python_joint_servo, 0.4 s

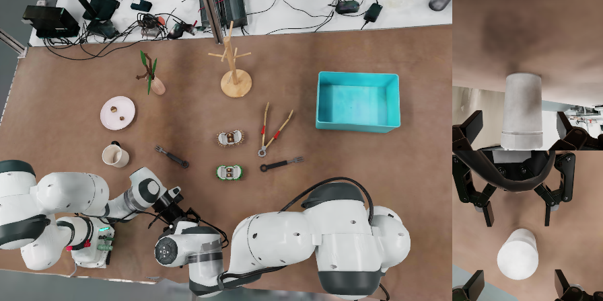R joints 59 12 35 -126 -8 136 59, -42 16 137, -2 0 -100, 65 -76 -2, 87. L joints -65 17 -4 -148 -98 124 -17, -3 57 67, -66 -57 -49, 65 -76 0, 89. Camera 31 -244 1247, 27 15 -95, 4 -99 -14
right.servo_j([1.025, 0.218, 0.603, -2.204, -0.140, 2.375, 1.024])
right.gripper.move(0.087)
left.servo_j([-1.130, 0.295, -0.068, -2.586, -1.711, 2.160, -0.301])
left.gripper.move(0.089)

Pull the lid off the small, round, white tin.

right.servo_j([1.036, 0.251, 0.598, -2.177, -0.188, 2.369, 1.070])
left.servo_j([-1.130, 0.295, -0.069, -2.586, -1.711, 2.163, -0.301])
